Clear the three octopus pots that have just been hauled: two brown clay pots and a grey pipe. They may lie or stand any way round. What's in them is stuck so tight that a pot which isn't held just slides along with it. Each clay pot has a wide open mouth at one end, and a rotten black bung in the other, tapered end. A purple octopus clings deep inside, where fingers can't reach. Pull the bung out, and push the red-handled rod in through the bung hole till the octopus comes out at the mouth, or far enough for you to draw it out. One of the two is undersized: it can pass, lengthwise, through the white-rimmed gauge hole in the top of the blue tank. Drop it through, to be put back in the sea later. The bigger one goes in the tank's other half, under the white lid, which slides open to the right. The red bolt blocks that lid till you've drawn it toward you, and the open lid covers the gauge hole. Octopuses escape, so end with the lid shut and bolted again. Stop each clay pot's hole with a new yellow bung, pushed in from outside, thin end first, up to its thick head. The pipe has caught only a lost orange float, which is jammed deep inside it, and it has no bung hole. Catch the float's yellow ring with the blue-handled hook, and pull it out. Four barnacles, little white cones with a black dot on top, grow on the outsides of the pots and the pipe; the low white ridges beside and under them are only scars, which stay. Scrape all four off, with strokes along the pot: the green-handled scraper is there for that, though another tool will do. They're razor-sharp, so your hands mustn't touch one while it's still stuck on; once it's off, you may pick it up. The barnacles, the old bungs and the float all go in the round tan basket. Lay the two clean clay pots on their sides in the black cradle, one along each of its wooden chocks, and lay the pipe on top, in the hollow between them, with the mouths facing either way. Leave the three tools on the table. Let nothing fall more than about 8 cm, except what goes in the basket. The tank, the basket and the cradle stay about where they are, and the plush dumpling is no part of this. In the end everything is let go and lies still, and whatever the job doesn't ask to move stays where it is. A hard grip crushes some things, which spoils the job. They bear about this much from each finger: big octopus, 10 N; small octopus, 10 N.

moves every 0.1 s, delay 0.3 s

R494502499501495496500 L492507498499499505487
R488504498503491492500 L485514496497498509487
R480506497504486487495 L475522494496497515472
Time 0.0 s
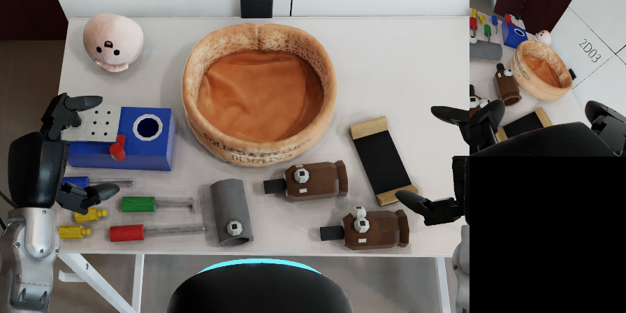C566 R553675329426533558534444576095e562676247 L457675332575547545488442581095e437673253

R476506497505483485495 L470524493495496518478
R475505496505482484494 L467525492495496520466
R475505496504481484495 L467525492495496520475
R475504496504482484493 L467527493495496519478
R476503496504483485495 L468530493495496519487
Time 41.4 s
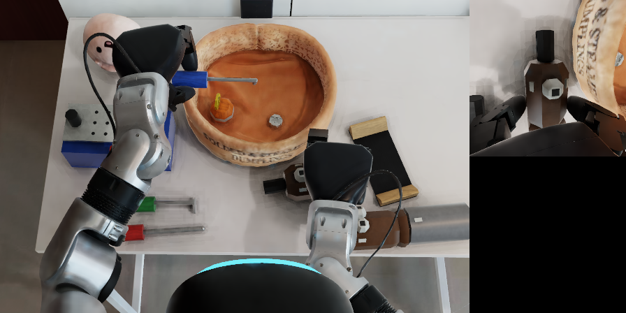C566 R526706333497597525487474596049e546679265 L482679358533594512513483598022e455661292

R501476495 L506495498
R500462497501501499490 L501501498
R497450504505501499490 L502501499
R496450507506501499490 L501502499
R497452513506502499490
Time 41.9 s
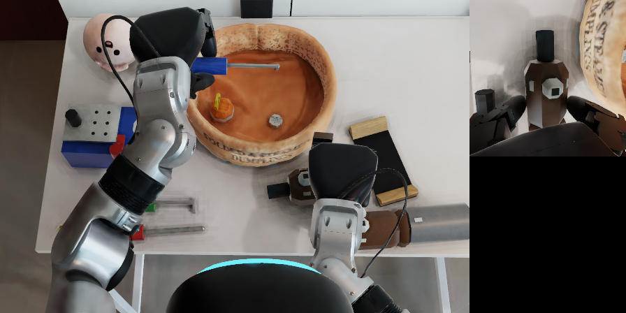C566 R527704330497598519489481598049e548679266 L488671357533594513512482598021e458658295

R496454519506503499490
R497454524505504499490
R498470532505505499490
R497486537504505499490
R497497538503505500490
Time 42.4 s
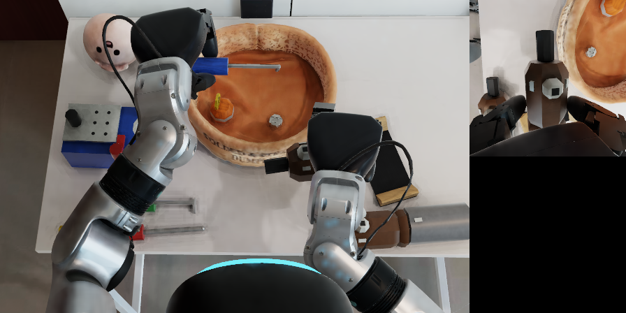C566 R526686334499598520491480598049e549675274 L488671357533594513513482598021e458658295

R498497533503504500490
R499497528504503500490
R498496524504502499490
R497495522505501499490
R497493519505501499490
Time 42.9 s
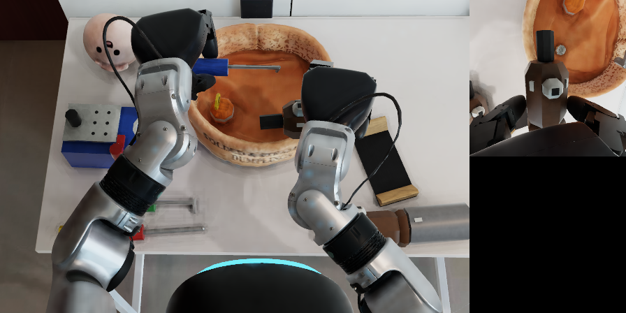C566 R525684347500598520498480598049e542670283 L488671357532594512513483598021e458658295

R497492516505501500490
R497490515505500499490
R497490515505500499490
R496490515505500499490
R496490514505500499490
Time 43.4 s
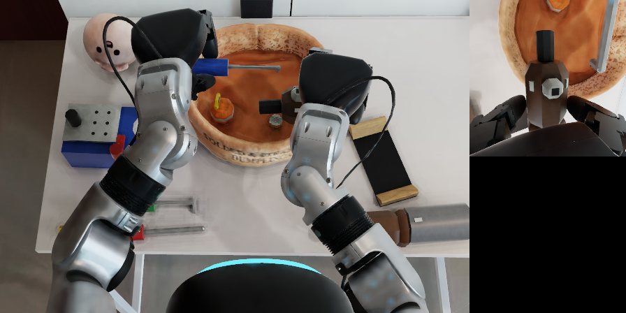C566 R525686353500598519501481598049e538667286 L488671357532594512513483598021e459658295

R496488511505499499490
R496487509506499499490
R496486508506498499490
R496486508506498499490
R496485507506498499490
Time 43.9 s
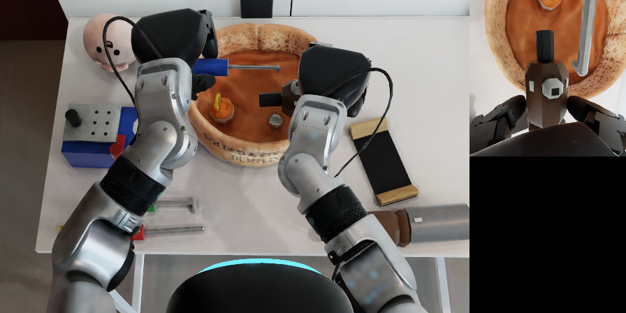C566 R525687355501598519503481598049e535665288 L488671357532594512513483598021e459658295

R496485507506499499490
R497488505505499499490
R498492504504499499490
R499496502
R499497501
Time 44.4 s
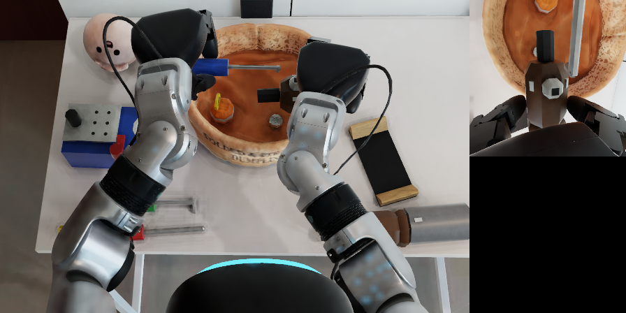C566 R524686357500598521502479598049e535665288 L488671357532594512513483598021e459658295

hold
hold
hold
hold
L510502499500498500490
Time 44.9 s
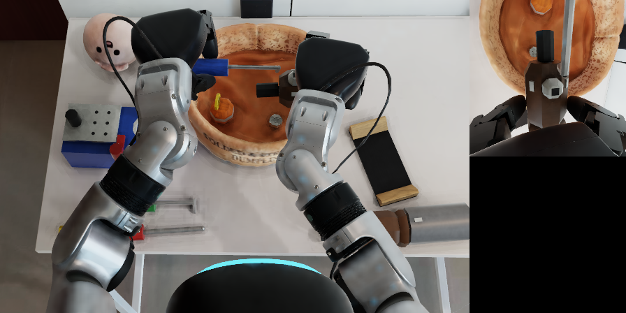C566 R524684357501597524501476597049e535664288 L488671357532594512513483598021e459659295

L519504498
L524503499
L523500502
L514499503
L505499502
L499501502
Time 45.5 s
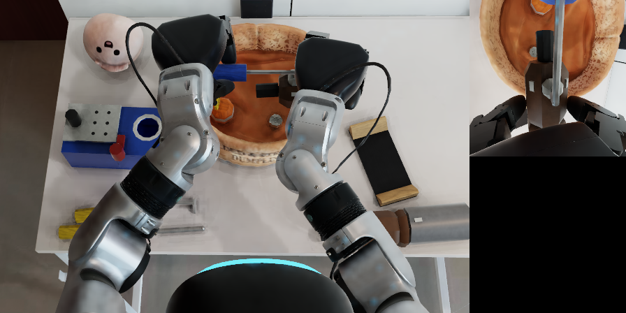C566 R524684357501597524501476597049e535664288 L495673356533594512512484598021e463659295

L501504502
L501507502
L500509501
L500506501
L500503500
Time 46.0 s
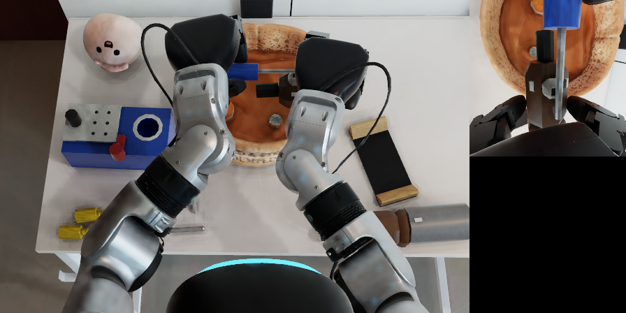C566 R524684357501597524501476597049e535664288 L498674356532594513511483598021e466659295

L495501500
L488501500
L483501500
L482502499
L484502499
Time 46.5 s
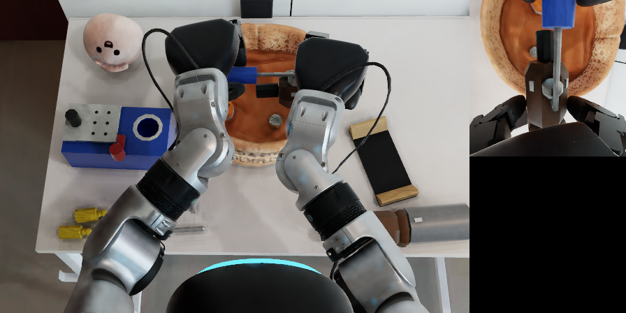C566 R524684357501597524501476597049e535664288 L497676357532594513511482598021e466660295

L487501499
L490499500
L488495500
L485491499
L489493499
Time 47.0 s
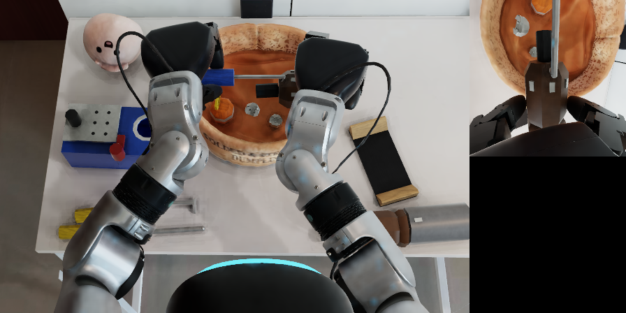C566 R524684357501597524501476597049e535664288 L489677356531594513511482598021e460661293

L496496499
hold
hold
hold
hold
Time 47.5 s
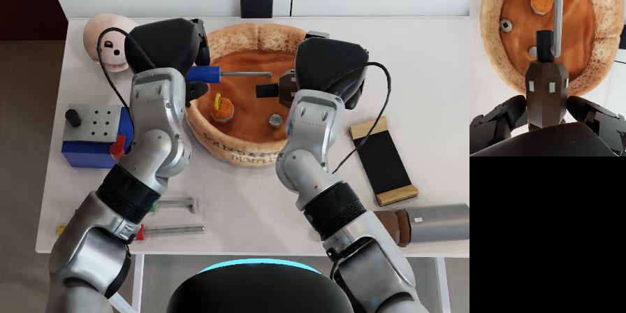C566 R524684357501597524501476597049e535664288 L485675356531594513511482598021e457661293

hold
hold
hold
L501503486500497500490
L503507471500495501490
L502504473501495502490
